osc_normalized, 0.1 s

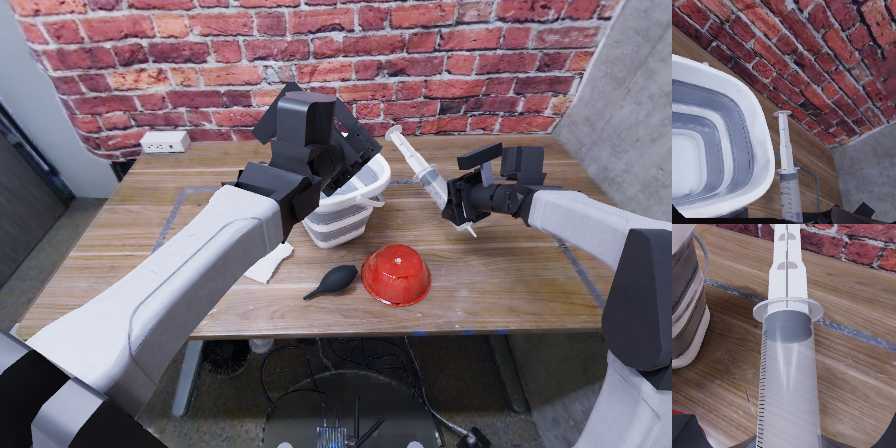R 535 -233 103, 74 36 -56, 45 -89 2, 45. L 472 0 306, 90 -32 -30, 1 -67 75, 73. Camera 18 52 631, 68 -1 -73, -3 -100 -1

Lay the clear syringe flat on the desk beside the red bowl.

[0.029, 0.044, -0.059, 0.002, 0.055, 0.065, 0.14, -0.001, -0.005, 0.013, -0.006, -0.009, -0.006, -1.00]
